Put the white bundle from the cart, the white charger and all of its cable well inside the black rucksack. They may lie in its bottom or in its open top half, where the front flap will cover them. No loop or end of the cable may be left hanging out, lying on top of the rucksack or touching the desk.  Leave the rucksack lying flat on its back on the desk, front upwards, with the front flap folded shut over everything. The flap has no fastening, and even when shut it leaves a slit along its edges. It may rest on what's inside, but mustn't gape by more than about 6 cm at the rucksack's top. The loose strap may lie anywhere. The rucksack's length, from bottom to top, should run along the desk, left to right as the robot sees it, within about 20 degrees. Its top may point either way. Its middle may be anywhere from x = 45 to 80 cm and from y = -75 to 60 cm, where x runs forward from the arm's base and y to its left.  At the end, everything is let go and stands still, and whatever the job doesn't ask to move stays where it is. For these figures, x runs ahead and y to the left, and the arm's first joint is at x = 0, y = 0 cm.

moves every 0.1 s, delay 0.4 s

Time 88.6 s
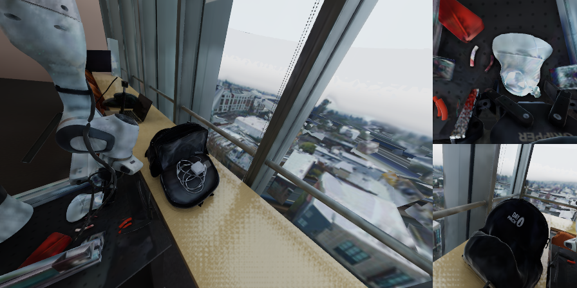C529 R412632330474594479436500577085e399462318

R497504500501501499460
R497504500500501499460
R497504500
R497504500
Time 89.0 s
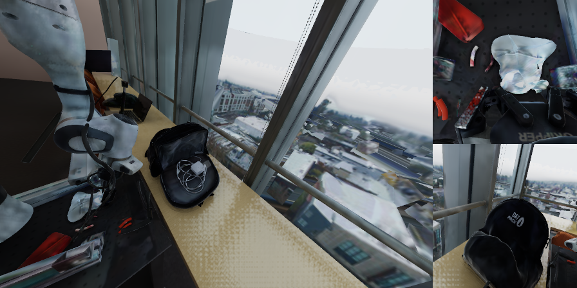C529 R412632330475595480436500577067e399462318

R497504500
R497504500
R497503501
R497502501
R497501501
R497500501
R497500501
R497500501
R497500501
R497500501
R497500501
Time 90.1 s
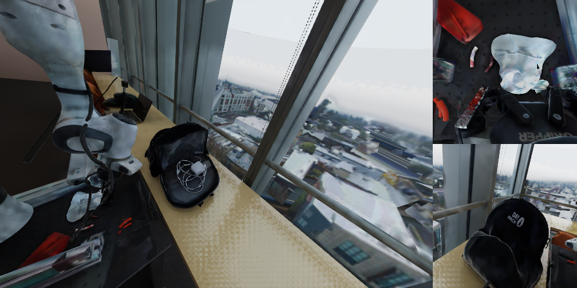C529 R412632330475595480437500578067e399462317

R498500501
hold
hold
hold
hold
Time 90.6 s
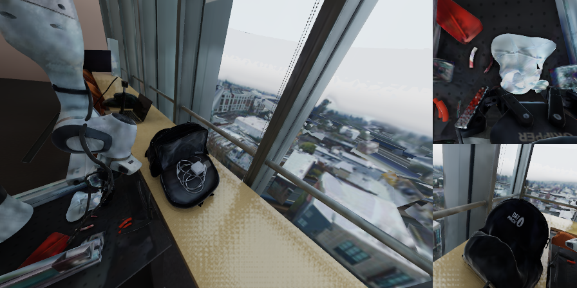C529 R412631330475595480437500578067e399462317

hold
hold
hold
hold
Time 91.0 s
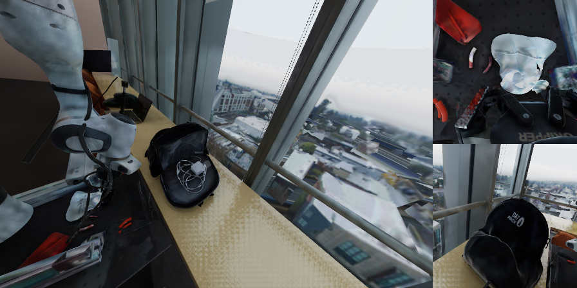C529 R411631330475595480437500578067e398462317

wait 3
R502494500
R503488500
R505483500
R505478500
R505474499
R504472499
R502478498
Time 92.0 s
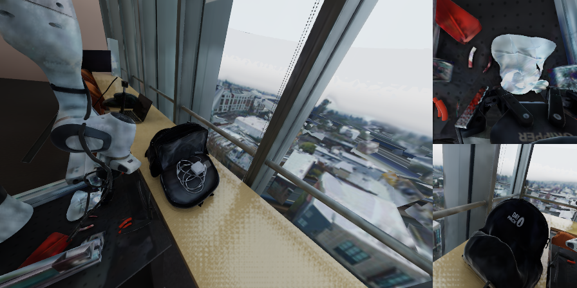C529 R412631331476595480437500578066e397461316

R501484497
R499489496
R499493495
R499494495
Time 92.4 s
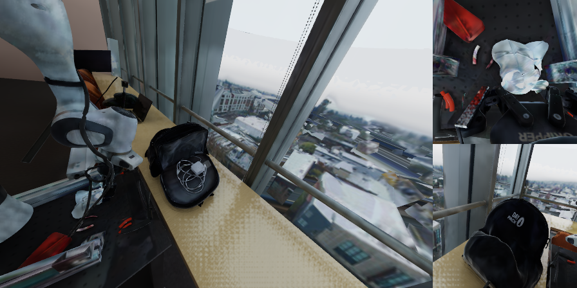C529 R414625331477595481437500578065e393458312

R499495495
R500495497
R501496499
R501497500
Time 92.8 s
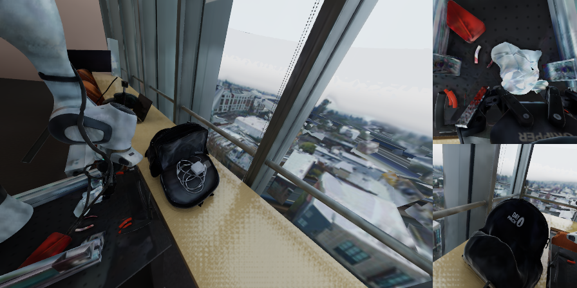C529 R414624331477595481437500578065e391457309

hold
hold
hold
hold
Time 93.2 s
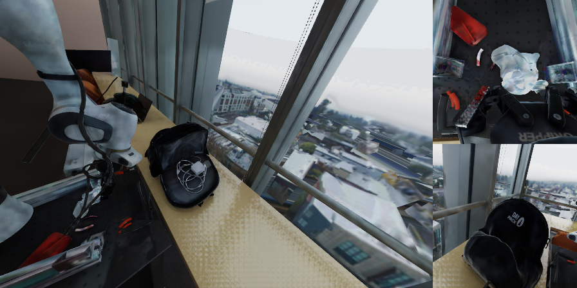C529 R413623330475595480437500578064e390457308

hold
hold
hold
hold
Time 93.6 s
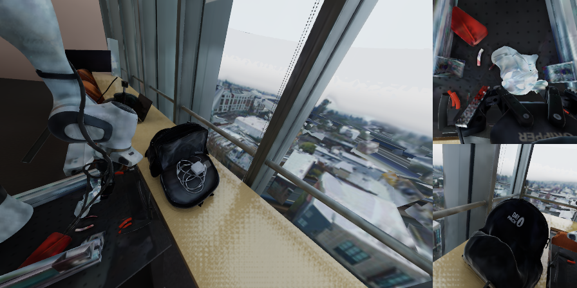C529 R414622330476595480437500578064e390456307

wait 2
R507489501
R514476501
R522464502
R527456502
R532455501503501499490
R537456498504501499490
R540463496505501500490
R543468495506500501490
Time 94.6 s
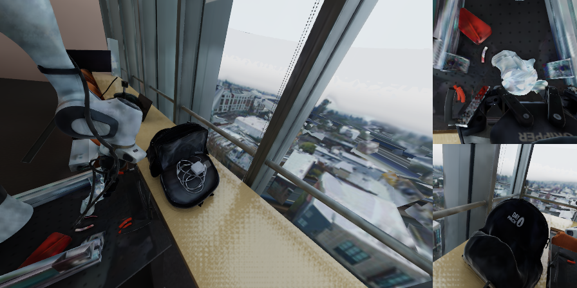C529 R418616331475594478436501577063e386455303

R538476495506499502490
R539480495506499502490
R540482496506499502490
R538483497506499502490
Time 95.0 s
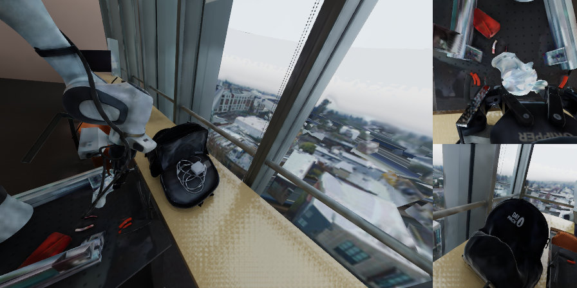C529 R429604331475595482438499579063e381454296

R541485501506500503490
R543487504507500503490
R539491507506500503490
R541494511506500503490
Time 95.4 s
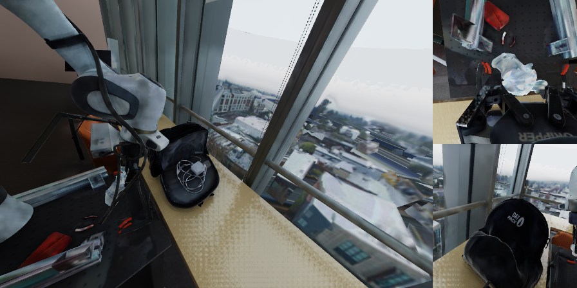C529 R441598329476596487439495579062e381454294

R542496514506500503490
R537498515506500503490
R539500518506499503490
R541502521506499503490
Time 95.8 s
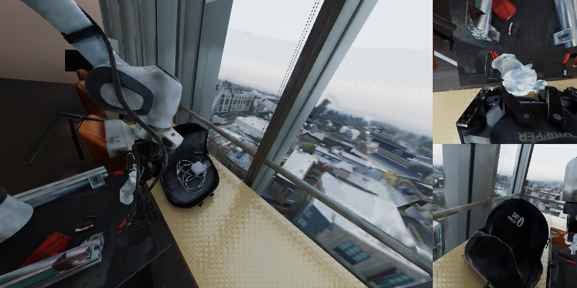C529 R453592330475597491439492579062e385454295

R538503521506499503490
R539505525505499502490
R540507528505499502490
R537508528505499502490
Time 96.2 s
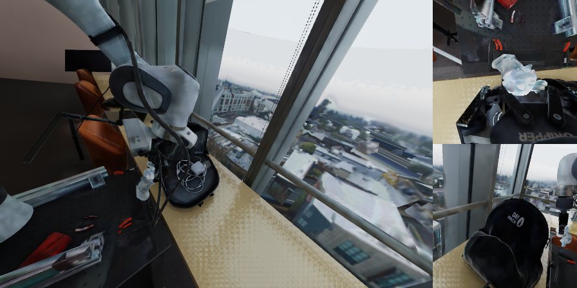C529 R463590334475597495440488579062e390456299

R538509532506499502490
R537510533506499502490
R535510533506499502490
R527509526505499502490
